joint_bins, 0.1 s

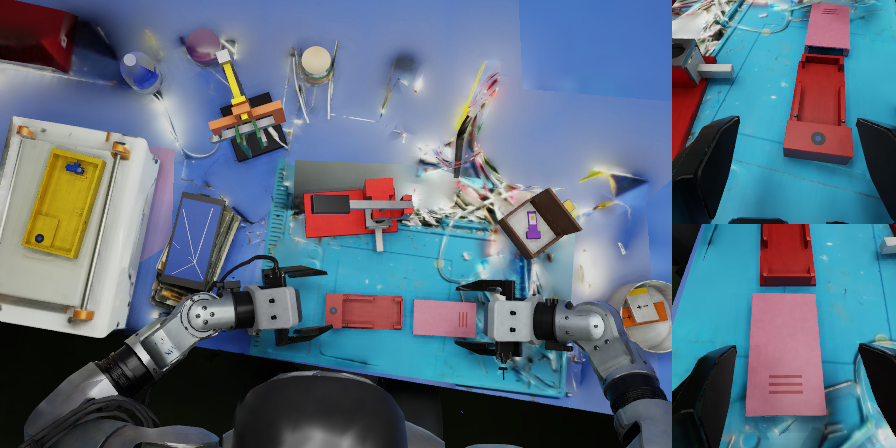R joints -11 -71 38 13 28 -37 57, 152 -175 46, 2 79 -61, 100 -2 1, 67. L joints -14 61 -44 -20 -25 -2 -31, 164 23 56, 13 -89 -43, -99 -13 -4, 68. Camera 159 8 873, 14 0 -99, 4 -100 1

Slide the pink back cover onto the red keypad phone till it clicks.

128 128 128 128 128 128 128 211 126 127 127 128 128 129 126 212
